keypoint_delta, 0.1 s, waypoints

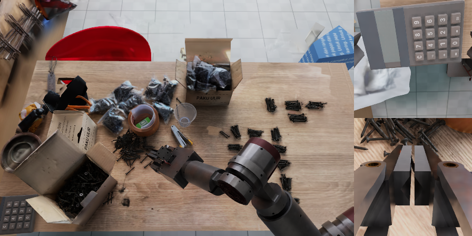R -67 701 186, -49 79 38, 61 0 79, 2. L -488 633 50, -1 100 -1, 100 1 -2, 83. Camera 757, 0 91 40, 100 -1 0

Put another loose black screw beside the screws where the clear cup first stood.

R564489521501499503496499496 L500500500500500500500500500
